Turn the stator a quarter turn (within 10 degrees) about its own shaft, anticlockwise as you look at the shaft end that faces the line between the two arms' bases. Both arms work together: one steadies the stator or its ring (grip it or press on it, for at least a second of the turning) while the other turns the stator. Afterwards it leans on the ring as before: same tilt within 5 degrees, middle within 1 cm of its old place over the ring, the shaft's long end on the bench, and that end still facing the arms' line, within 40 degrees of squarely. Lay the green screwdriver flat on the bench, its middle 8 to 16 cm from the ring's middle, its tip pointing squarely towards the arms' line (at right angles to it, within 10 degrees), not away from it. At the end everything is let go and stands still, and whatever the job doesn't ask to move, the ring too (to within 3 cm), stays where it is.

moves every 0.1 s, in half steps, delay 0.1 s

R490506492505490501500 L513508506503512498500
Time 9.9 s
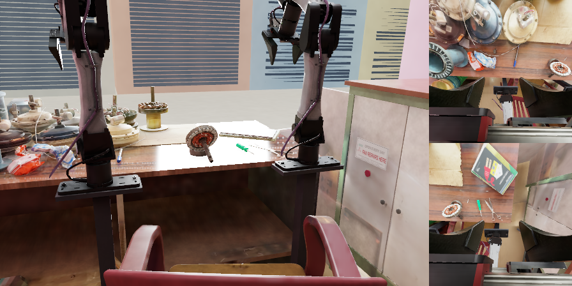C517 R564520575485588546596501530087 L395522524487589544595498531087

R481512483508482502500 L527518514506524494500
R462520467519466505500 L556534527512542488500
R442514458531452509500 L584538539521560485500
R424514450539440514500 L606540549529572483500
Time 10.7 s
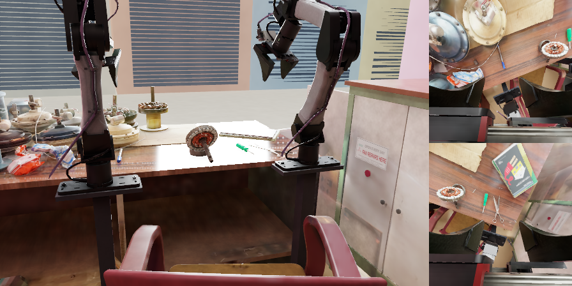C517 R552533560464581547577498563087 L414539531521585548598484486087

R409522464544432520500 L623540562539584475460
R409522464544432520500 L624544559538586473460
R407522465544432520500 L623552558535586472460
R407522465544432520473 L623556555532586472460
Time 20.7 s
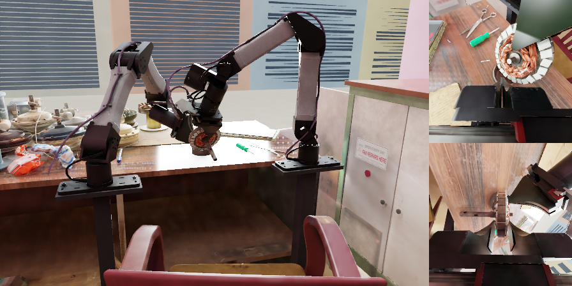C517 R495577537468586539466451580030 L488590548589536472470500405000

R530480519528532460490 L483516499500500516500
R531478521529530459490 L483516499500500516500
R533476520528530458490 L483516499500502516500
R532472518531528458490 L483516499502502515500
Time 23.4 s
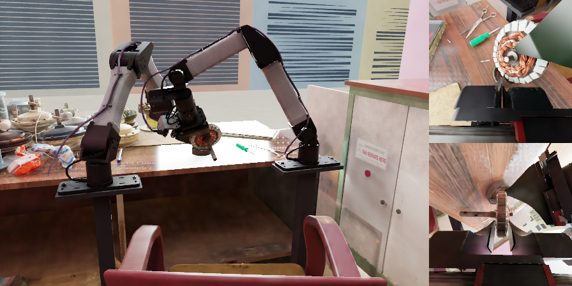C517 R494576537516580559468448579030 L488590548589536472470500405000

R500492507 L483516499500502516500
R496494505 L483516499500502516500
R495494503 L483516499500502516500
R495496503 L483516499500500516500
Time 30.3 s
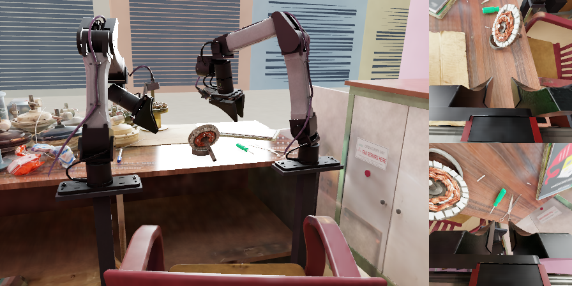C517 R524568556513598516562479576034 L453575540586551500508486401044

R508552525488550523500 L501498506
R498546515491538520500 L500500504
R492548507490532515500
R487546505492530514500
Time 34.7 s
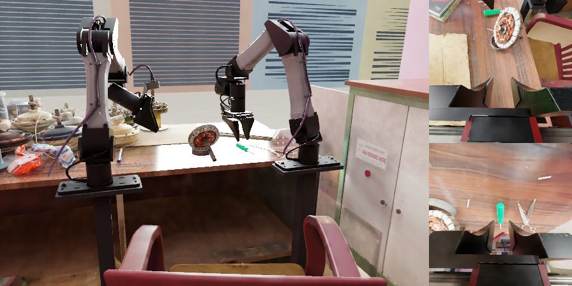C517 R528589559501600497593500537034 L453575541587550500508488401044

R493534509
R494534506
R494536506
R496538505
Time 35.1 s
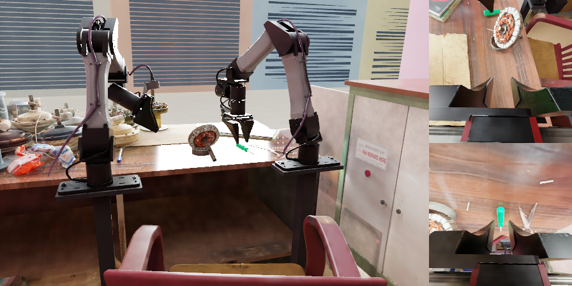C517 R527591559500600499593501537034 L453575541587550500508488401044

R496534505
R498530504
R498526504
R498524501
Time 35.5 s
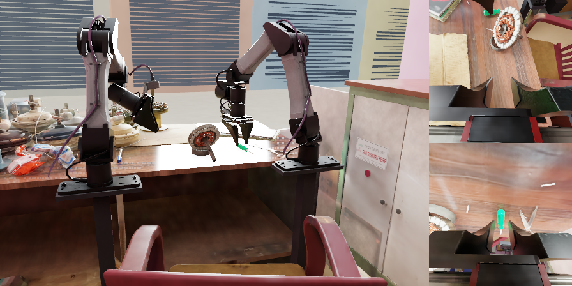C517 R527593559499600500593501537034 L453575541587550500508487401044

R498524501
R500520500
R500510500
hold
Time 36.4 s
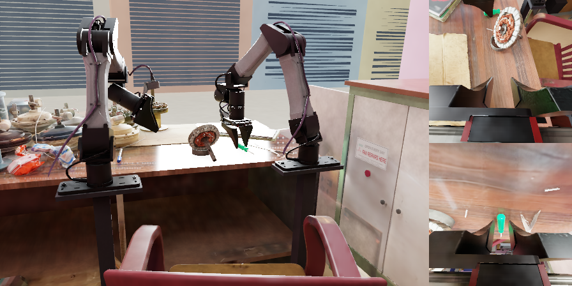C517 R527596560500600498593500537026 L453575541587550500508487401044

R500500500499500498483
R500500500500500500483
R500500500500500500483
R498484497500502500490
R495470496500504500490
R477454485500508500490
R460440475500508500490
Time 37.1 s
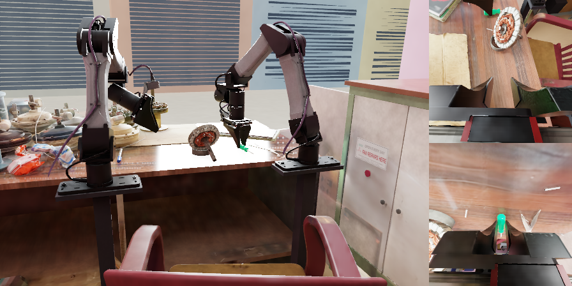C517 R527595559501600498593500536018 L453575541587550500508487401044

R449456470500508500490
R458474469500508500490
R472492472499510498490
R481498479499510498490
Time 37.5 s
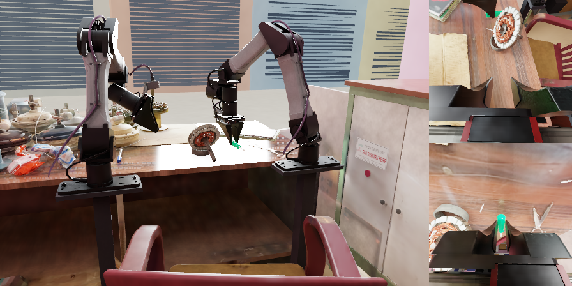C517 R519592556500600499594500534018 L453575541587550500508487401044

R485498486499508498490
R490504492500506500490
R492506495
R493510497500504500490
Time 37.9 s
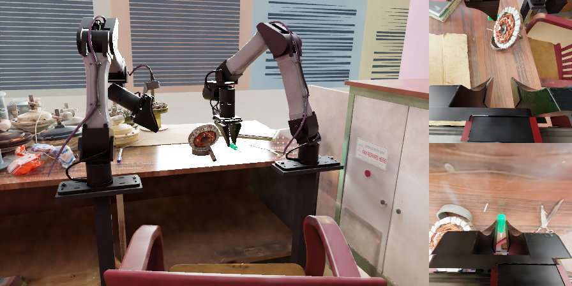C517 R517592553501600498595500531018 L453575541587550500508487401044

R491516496
R492518495
R493516497501502502490
R493508497
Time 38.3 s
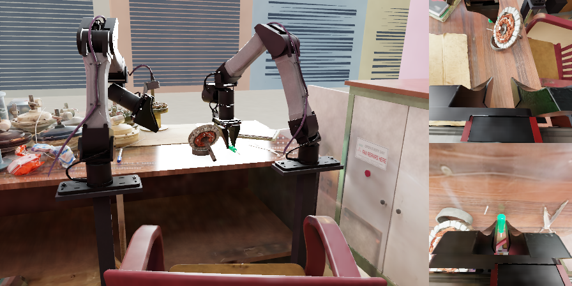C517 R517595553502600497596499529018 L453575541587550500508487401044

R495504499
R495502499
R496502498
R496502498
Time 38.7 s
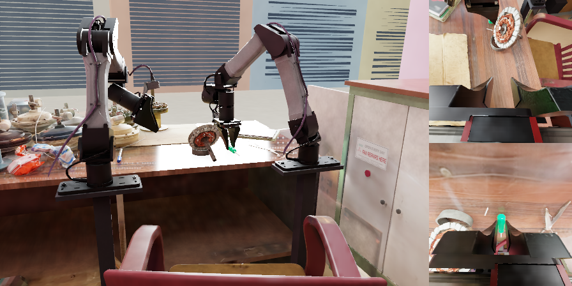C517 R516595553501600498596499528018 L453575541587550500508487401044

hold
hold
hold
hold
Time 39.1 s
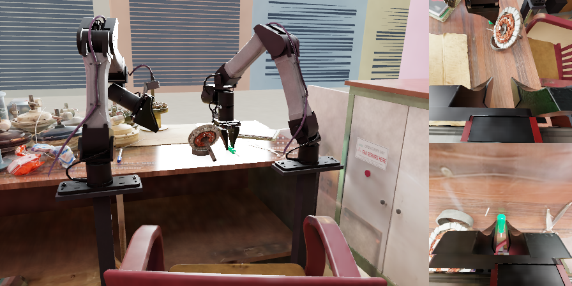C517 R516596553501600498596500529018 L453575541587550500508487401044

R500498500501500502517
R500498500501500502517
R500498500500500500515
R499496503
R499496503
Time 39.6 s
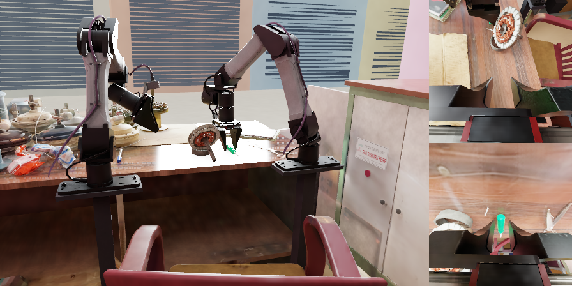C517 R516596553501600498596499529034 L453575541587550500508487401044

R499496503
R499496503
R498476501
R498458501
R499426503
R498398501
R503384498
R509384492
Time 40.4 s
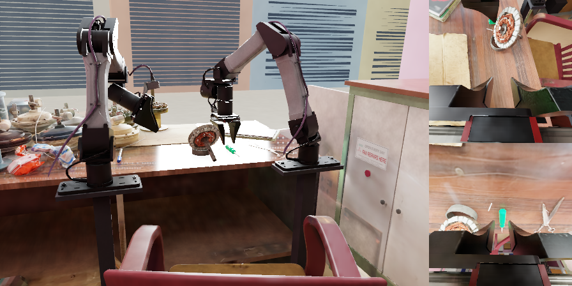C517 R514588554500600499596500529034 L453575541587550500508487401044

R517420485
R522454482494500494500
R522476482494500494500
R515480486
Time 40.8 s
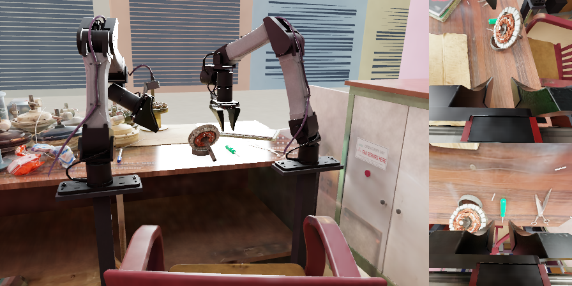C517 R514578554499600499596501529034 L453575541587550500508487401044

R511482491
R509482492
R507482496
R503486498
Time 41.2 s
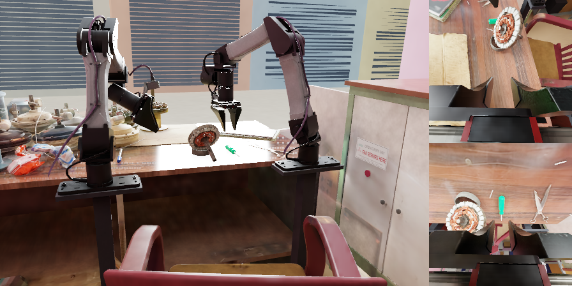C517 R516577553501600498596499529034 L453575541587550500508487401044

R500490500
R499496503
hold
hold
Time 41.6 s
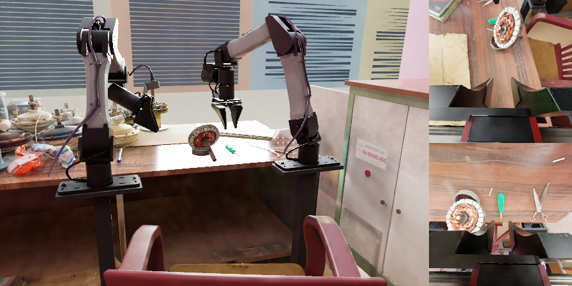C517 R516576553501600498596500529034 L453575541587550500508487401044

hold
hold
hold
hold
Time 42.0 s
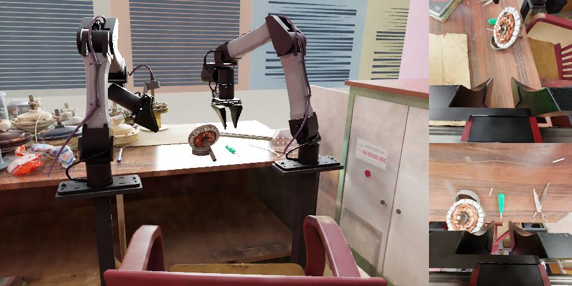C517 R516576553501600498596500529034 L453575541587550500508487401044

hold
hold
hold
hold
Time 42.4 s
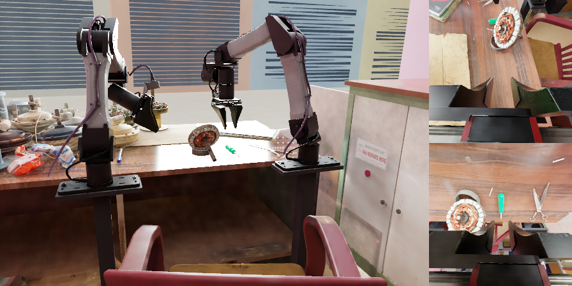C517 R516576553501600498596500529034 L453575541587550500508487401044

hold
hold
hold
hold
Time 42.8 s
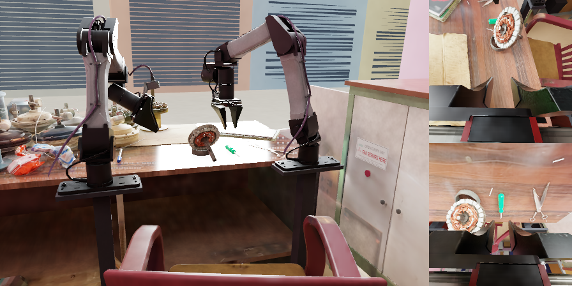C517 R516576553501600498596500529034 L453575541587550500508487401044

done
